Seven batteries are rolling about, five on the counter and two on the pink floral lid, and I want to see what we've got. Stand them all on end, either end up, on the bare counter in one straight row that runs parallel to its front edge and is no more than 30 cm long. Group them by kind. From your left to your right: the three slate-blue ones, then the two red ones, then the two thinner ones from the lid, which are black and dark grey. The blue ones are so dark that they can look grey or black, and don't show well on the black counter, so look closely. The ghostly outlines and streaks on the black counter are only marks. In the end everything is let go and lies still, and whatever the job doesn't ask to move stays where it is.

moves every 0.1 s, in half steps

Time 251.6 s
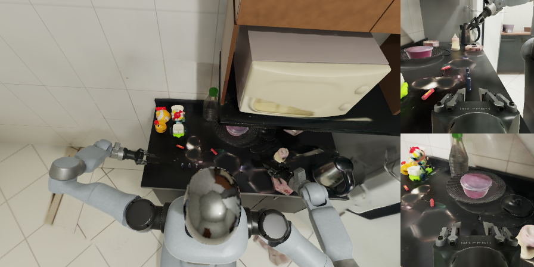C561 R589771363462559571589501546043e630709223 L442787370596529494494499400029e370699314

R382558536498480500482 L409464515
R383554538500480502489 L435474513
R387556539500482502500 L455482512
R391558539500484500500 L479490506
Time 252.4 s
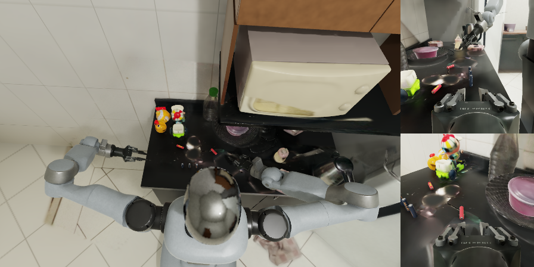C561 R544793381446556563576500565029e646696295 L429782372595530495495500400029e369698311

R418568530497488496500
R443550524500492498500
R466538516
R489522510
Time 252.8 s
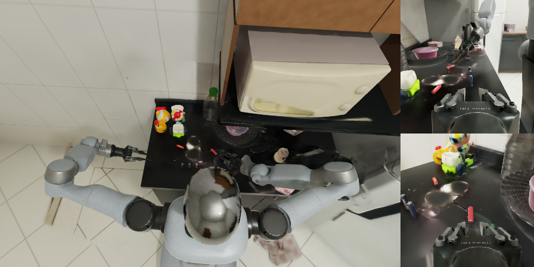C561 R534802386444557560573500569029e639698315 L430782372595530495495500400029e369698311

R496508503e489494520
Re494492511
hold
hold
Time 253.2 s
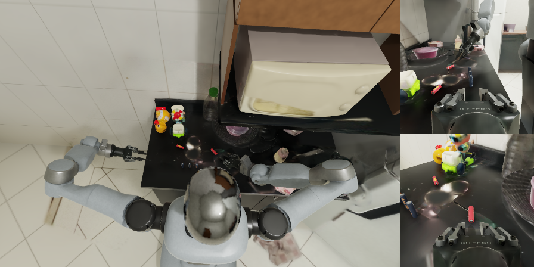C561 R533803386444557560573500569029e637698318 L430782372595530495495500400029e369698311

hold
R487512516
R472526529
R463532533
R465534532e451508569
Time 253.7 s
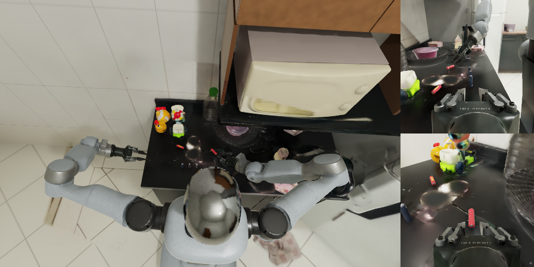C561 R528808391444557560573500568029e633701325 L430782372595530495495500400029e369698311

R474526525e455496560
R483520517
R492512513
R493508507
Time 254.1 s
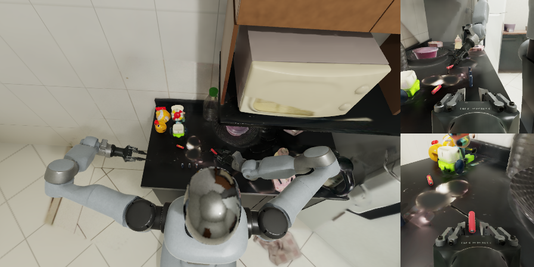C561 R525811395444557560573500569029e626701333 L430782372595530495495500400029e369698311

R494504503500500500471e478484524
R496502501500500500471e476480526
R500500502502498498483
R502502502500500500488
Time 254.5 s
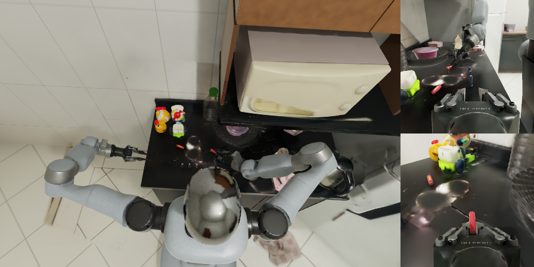C561 R524811395444557560573500569013e624698336 L430782372595530495495500400029e369698311

R500480502500500500488
R500460500500500500488
R498466498
R497488496
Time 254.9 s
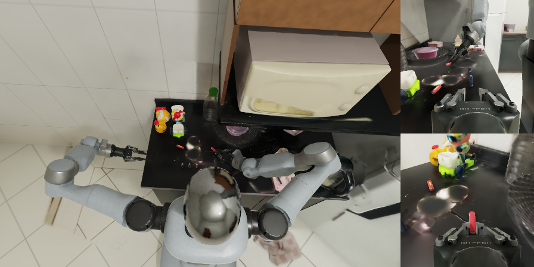C561 R524806395444557560573499569013e625695335 L430782372595530495495500400029e369698311

hold
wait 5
R495488495509486492490
R490474488520474485490
R487476484532460474490
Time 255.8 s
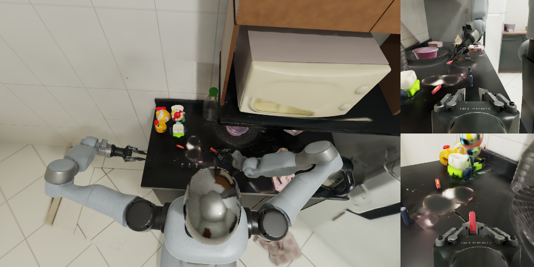C561 R524804394441556558566490575013e625693335 L430782372595530495495500400029e369698311

R487484480539450467490
R491492483541448465490
R489492484541448465490
R491494483541448465490
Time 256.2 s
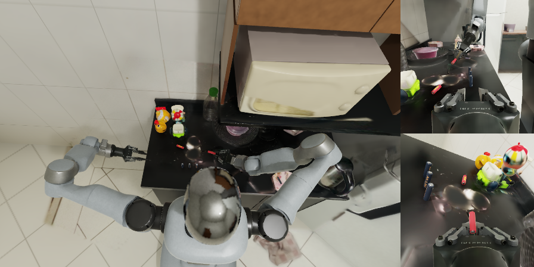C561 R520801388433555549521450584013e619683339 L430782372595530495495500400029e369698311

R489492486543448464490e476466512
R489494486543448464490e476466512
R487494484541448467490
R487496482541446465490
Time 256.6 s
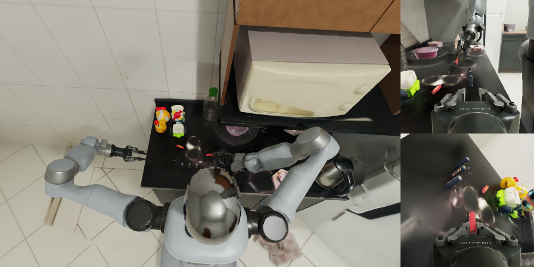C561 R518800385430558541480428567013e613677342 L430782372595530495495500400029e369698311

R489498482541446465490
R487496480541446465490e450458516
R487498480541446465490e448458515
R485498480541446467490
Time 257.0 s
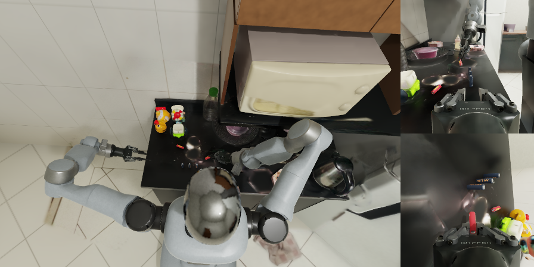C561 R515800381432566532437425520013e601666346 L430782372595530495495500400029e369698311

R486500478541446467490
R486502476541446465490
R486502476541446465490e440466506
R486504476541446465490e450474502
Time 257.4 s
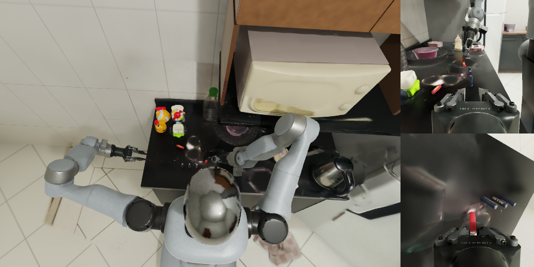C561 R513800376439574528421446470013e585658348 L430782372595530495495500400029e369698311

R484502478541448467490
R482502477541446467490
R486508476541444465490e419476501
R487514474539448465490e446494503
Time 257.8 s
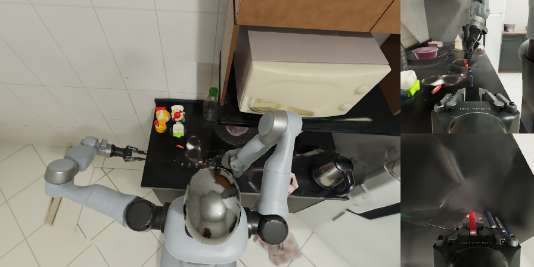C561 R511802373448580529432483428013e570653349 L430782372595530495495500400029e369698311

R482514475535452470490
R481520473519470483490
R484526476505490495490e519536519
R491524483e541538517
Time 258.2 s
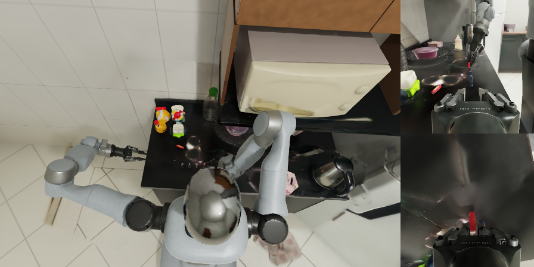C561 R509806369452582531446500416013e568657351 L430782372595530495495500400029e369698311

R492516491
R496506499500500500517
R496502501500498500517e547520502
R498502498500498500514e549518502
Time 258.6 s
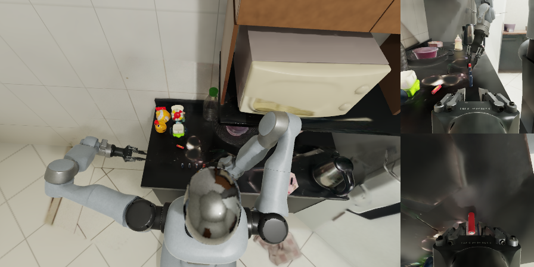C561 R508807368452582531446500416026e574660352 L430782372595530495495500400029e369698311

R496500503
R496500499
hold
hold
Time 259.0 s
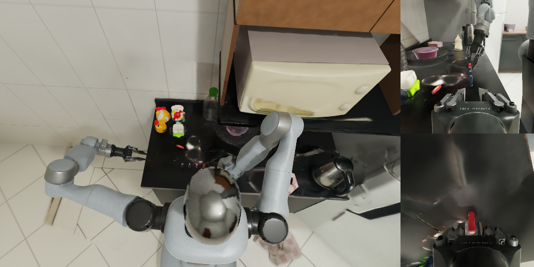C561 R508807368452582531446500416028e577661352 L430782372595530495495500400029e369698311

hold
R506484497
R513470492
R514436500506492511500e590472458
R513410508512482522500e624470441
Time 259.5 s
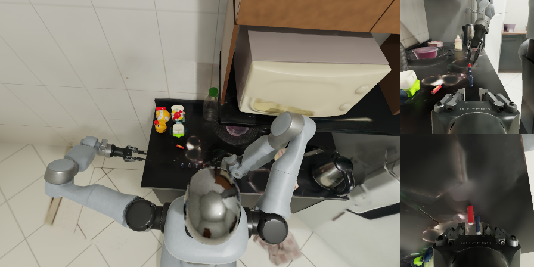C561 R509798368445578530451499413028e586657348 L430782372595530495495500400029e369698311

R499414541515482528500
R484432560515480530500
R486462561511488518500e547520488
R494488550507496507500e534524496
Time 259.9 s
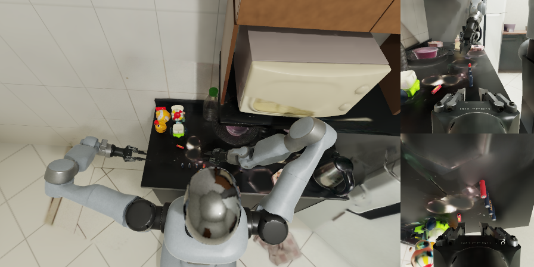C561 R507786377430566529462500408028e599657342 L430782372595530495495500400029e369698311

R491496522503498506500
R499500508
R500500500
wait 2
Re525514492
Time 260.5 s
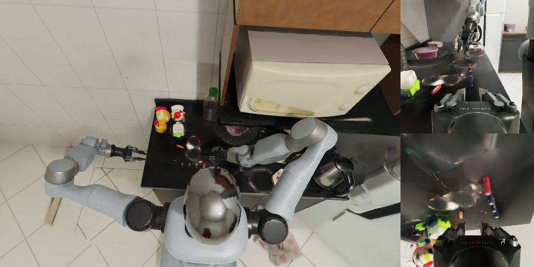C561 R506786379429564529462500407028e601659342 L430782372595530495495500400029e369698311

Re548530486
Re558538482
Re559544480
Re563550475
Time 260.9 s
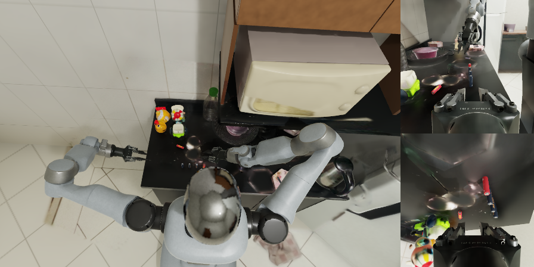C561 R506786378429564528463500407028e611666339 L430782372595530495495500400029e369698311

Re566558473
R503498504e568562468
R505498503e565568467
R505498503e563570463
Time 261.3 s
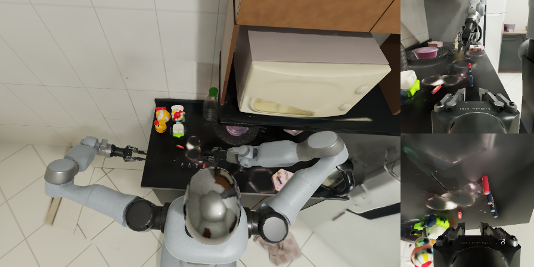C561 R505786378428564528463500407028e620675335 L430782372595530495495500400029e369698311

R505500505e560574461
R507500505e556576460
R509500507e552578459
R509500507e548580458
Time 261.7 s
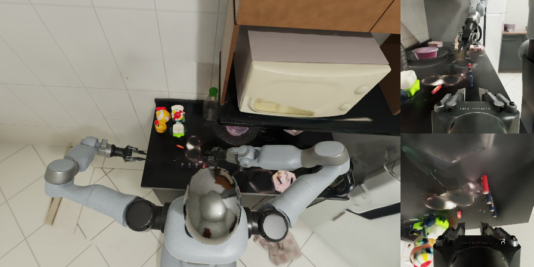C561 R505786378428564528463499407028e628687330 L430782372595530495495500400029e369698311

R509500507e543584456
R511500506e539584455
R511502506e535584454
R511502506e529586455
